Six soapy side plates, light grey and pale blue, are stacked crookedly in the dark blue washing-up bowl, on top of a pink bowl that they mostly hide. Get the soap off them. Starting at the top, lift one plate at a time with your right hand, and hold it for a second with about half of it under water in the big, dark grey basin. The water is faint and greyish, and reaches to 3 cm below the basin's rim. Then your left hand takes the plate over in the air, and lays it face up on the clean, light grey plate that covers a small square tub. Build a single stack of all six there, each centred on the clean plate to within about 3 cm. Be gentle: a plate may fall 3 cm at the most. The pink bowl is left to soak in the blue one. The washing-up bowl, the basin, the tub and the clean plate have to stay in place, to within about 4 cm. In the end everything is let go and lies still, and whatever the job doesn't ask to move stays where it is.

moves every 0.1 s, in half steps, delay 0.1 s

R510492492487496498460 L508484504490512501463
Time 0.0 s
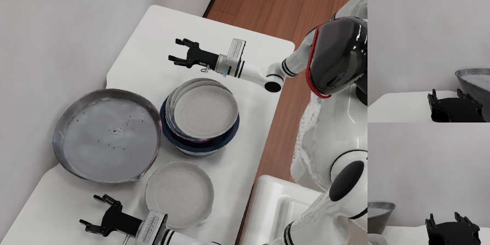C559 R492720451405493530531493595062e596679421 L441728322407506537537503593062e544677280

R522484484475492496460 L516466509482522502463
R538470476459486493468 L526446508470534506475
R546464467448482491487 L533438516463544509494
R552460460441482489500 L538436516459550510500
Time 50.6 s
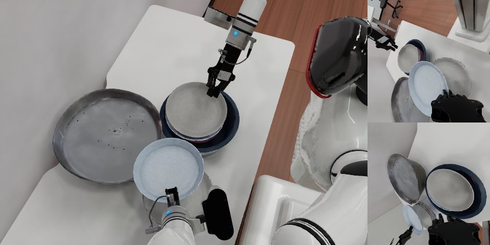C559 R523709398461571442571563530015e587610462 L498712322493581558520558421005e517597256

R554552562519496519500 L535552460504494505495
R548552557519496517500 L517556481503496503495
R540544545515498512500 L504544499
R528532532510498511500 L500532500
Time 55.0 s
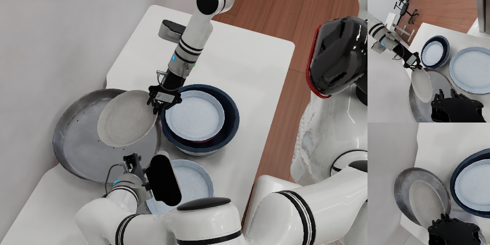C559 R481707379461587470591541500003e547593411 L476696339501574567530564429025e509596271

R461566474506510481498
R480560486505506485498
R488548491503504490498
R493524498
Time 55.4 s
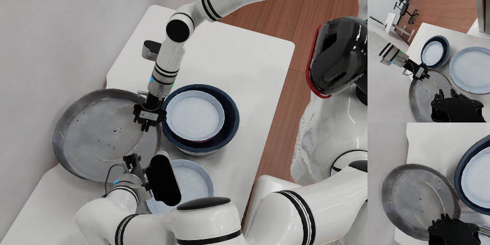C559 R474718374470592475595530494003e542607394 L476696339501574567530564429025e509596271

R498508501
R498498501
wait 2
R498496501
R498498501
R496498501
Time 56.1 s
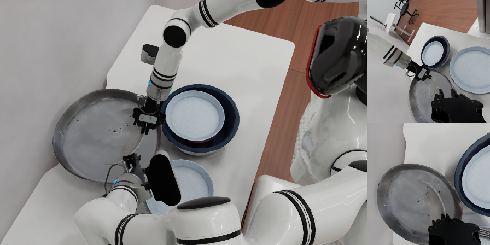C559 R474721374471593476596528493003e541611394 L476696339501574567530564429025e509596271

hold
hold
hold
hold
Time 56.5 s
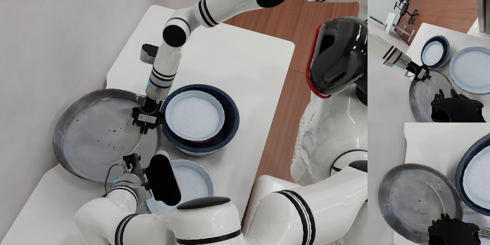C559 R474720374471592476596529493003e541609395 L476696339501574567530564429025e509596271

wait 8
R505476502498494505498
R508452504496488512498
R519426500491482522498
R535414496489476527498
R557430486486478526498
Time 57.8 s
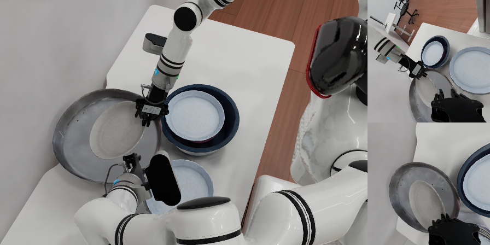C559 R477710375464588469592539504003e544599404 L476696339501574567530564429025e509596271

R569450478487476528498
R567476474490482520498
R550484478493488515498
R526492484496492508498
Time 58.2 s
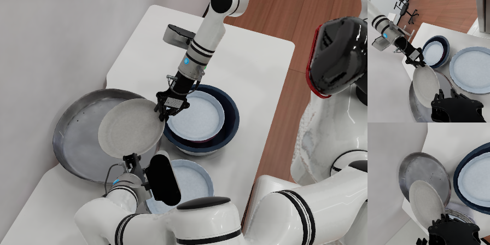C559 R489702372455578457582555514003e552594428 L476696339501574567530564429025e509596271

R509496495
R497496499
R497496499
hold
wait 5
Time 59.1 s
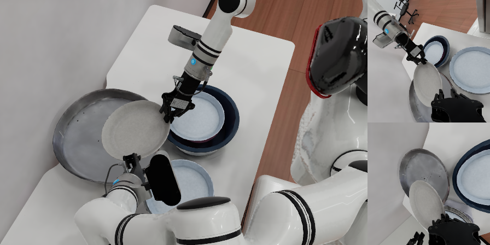C559 R491701370455577455581557516003e553596432 L476696339501574567530564429025e509596272

hold
L497510516497500503500
L496520529496500506500
L500526536
L501530534
L499526528
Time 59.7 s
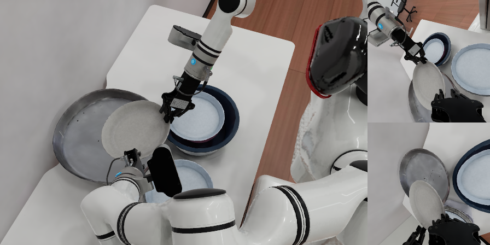C559 R491701370455577455581557516003e553596432 L475700344499575566529563428025e508597274

L498522520
L499512509500500500474
L499504503500500500474
L498500501500500500486
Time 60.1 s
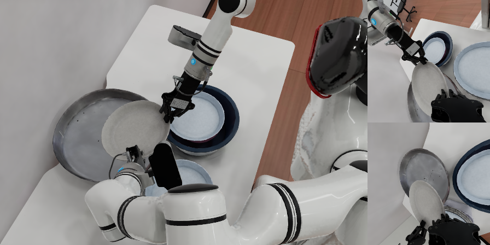C559 R491701370455577455581557516003e553596432 L475704348500575566529563428010e506600277

L500500500500500500495
L500500500500500500495
L500500500500500500495
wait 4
R500500500500500500514
R500500500500500500514
R500500500500500500511
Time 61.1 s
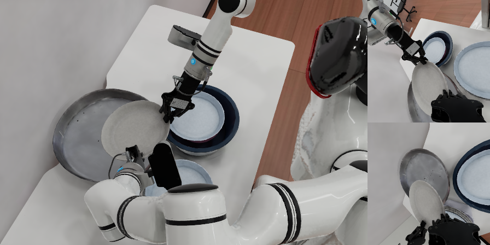C559 R491701370454577455581557516009e553596432 L475704348499575566529563428005e506600277

hold
hold
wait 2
R515480507
R529458515
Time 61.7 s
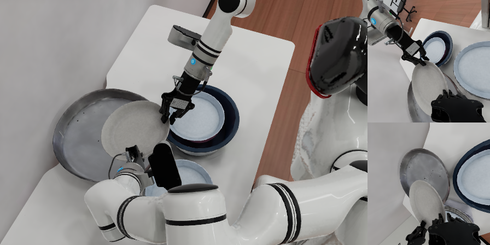C559 R491700370455577455581557516016e554595433 L475704348499575566529563428005e506600277

R538476546506486504500 L514504485501500502495
R544506569513470506500 L526506472
R544532588517464505500 L542512451501498504495
R540538588517460505500 L549512442505498507495
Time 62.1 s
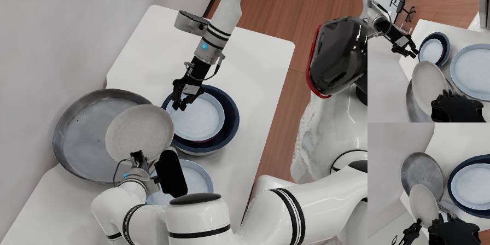C559 R499698380459578453575558531016e561592440 L479705344498575566527564428005e508600272

R536544589515460505500 L563518427504496505495
R535546585515460507500 L567518421504496505495
R533548580515462507500 L572520417504496505495
R533550575515462505500 L572520417504496505495
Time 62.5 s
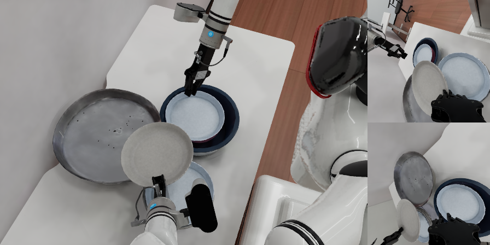C559 R507706397469582452558557559016e566598448 L491708330494572569522568430005e515601256

R532554571515462505500 L564532424504496505495
R532558567515464505500 L556542436504494505495
R528558562514466504500 L537552459503494501495
R526556556514468504500 L519556483503496501495
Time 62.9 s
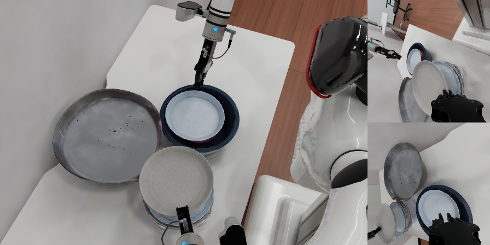C559 R513717412478586454535551578016e568606452 L503715316489571570520571432005e524606244

R520546544510474503500 L501544497
R518536532507482502500 L499534498
R508520516503492501500 L496516501
R503508503 L500506500
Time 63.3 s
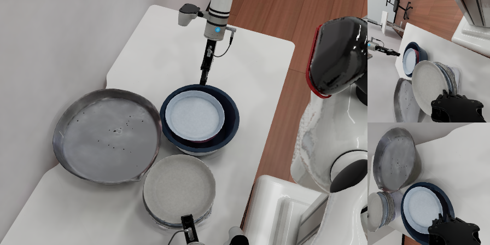C559 R517725420484589457520546587016e567613453 L504723315488570571520571433005e525614242

hold
hold
hold
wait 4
R500512494 L500500500500500500514
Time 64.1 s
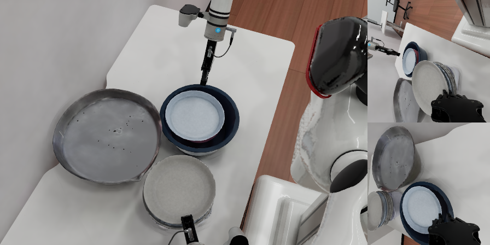C559 R517726420484589456520546587016e567614453 L504723315488570571520571433005e525614242

R498522488 L500500500500500500509
R497530486 L501490491500500500506
R494530489 L503484480
R496528489 L507472466
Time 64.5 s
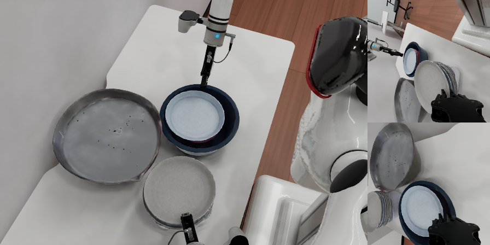C559 R517730418484588456520546586016e566617452 L504722314488569571520572433013e526613241

R494526489 L509464461
R495520491 L508468463
R496514495 L506474470
R497508499503500501485 L505484485
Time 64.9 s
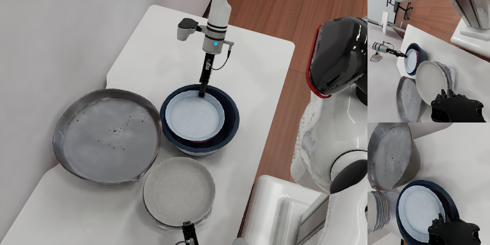C559 R516735415484588456520546586016e565621451 L505715308488570571520572433013e528607240

R498504501503500501485 L504496494
R501500502500500500493 L504500499
R501502504500500500495
R501502504502500499495
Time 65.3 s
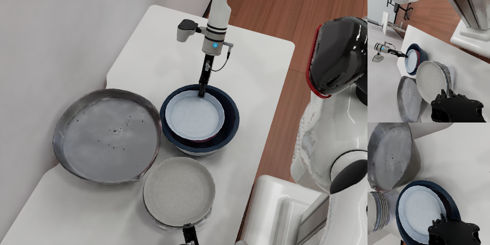C559 R515735415484588456520546586006e564621451 L505714306488570571520572433013e529605240

hold
hold
hold
hold
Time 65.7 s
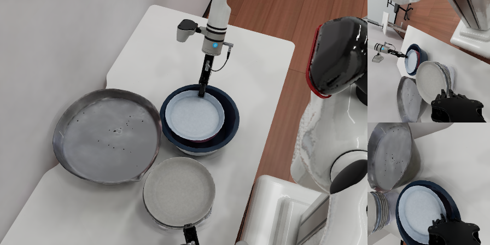C559 R515735415484589456520546586006e564621451 L505714306488570571520572433013e529605240

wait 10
R501492502492498503496 L488488515497500499512
R501480502485498505496 L474474528496502495512
R501450502479504505496 L458458549494504494508
R499422498476508504497 L447454559491504493500
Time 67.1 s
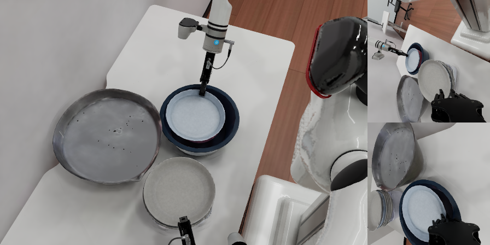C559 R516732415483585450518552583005e567621453 L502711309490572569523569432024e526601244

R483402489490516501497 L440452570489506493500
R476398479505520496497 L438456571489508493500
R442414461514522497497 L435460574489508493500
R419442452518526498497 L438464577489506493500
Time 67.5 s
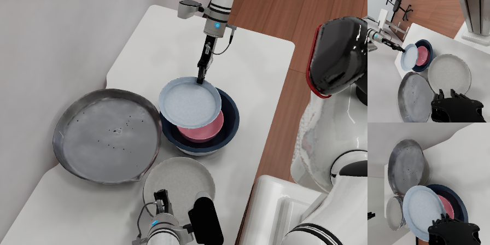C559 R512715412477584450530555578005e570609454 L490702322497577564528562427024e518593257

R405462442521526499497 L440470576489506493500
R403474441521524499497 L443474573489508493500
R401482442521524499497 L455482558492506494500e470498594
R395480444521526499497 L467488546494504496500e479502579
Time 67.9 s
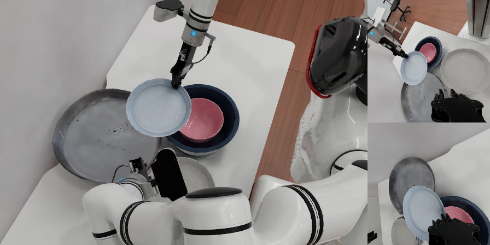C559 R493708402471590467548543576004e557597436 L479697337503581558530554422024e511591273

R401498442525526498497 L484496521
R407518442527526499497 L494498508
R439552454529522498497
R463574467527518499497
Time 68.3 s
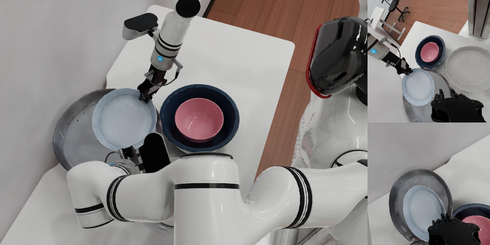C559 R474710391468594490565530570004e544599408 L475695341505583556530552420024e508591282

R488572479522512496497
R493554487516506498497
R494524496509502501497 Le500496513
R499508498 Le500496513
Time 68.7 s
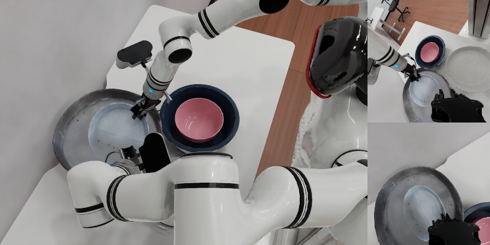C559 R471722387469595505571520568004e541613391 L475696341505583556530552420024e508591282

hold
hold
hold
hold
